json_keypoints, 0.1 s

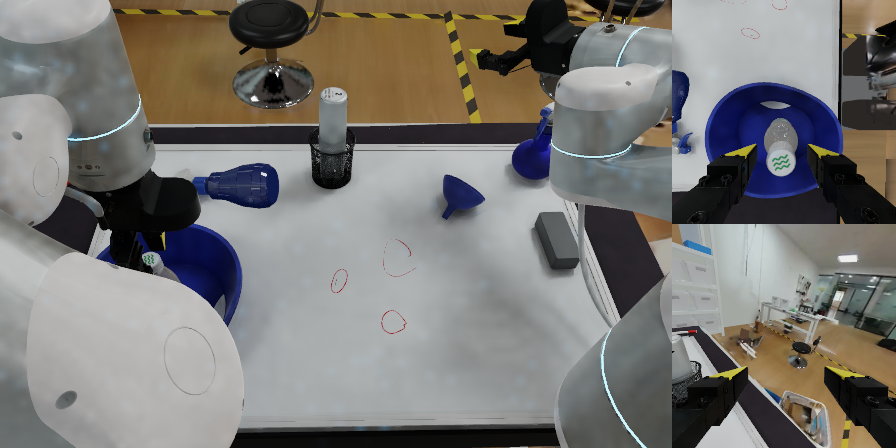R 944 -261 274, 76 55 -35, 63 -76 17, 87. L 527 262 189, 0 0 -100, -100 0 0, 59. Camera 69 33 813, 64 -2 -76, -2 -100 2
{"right": {"points": [852.5, -327.1, 315.5, 910.3, -220.6, 264.7, 977.3, -302.0, 282.9]}, "left": {"points": [526.9, 262.6, 309.3, 487.3, 262.2, 189.3, 566.3, 262.3, 189.2]}}

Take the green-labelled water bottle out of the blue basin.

{"left": {"points": [527.7, 263.0, 309.3, 488.3, 262.6, 189.4, 566.4, 262.7, 189.2]}}
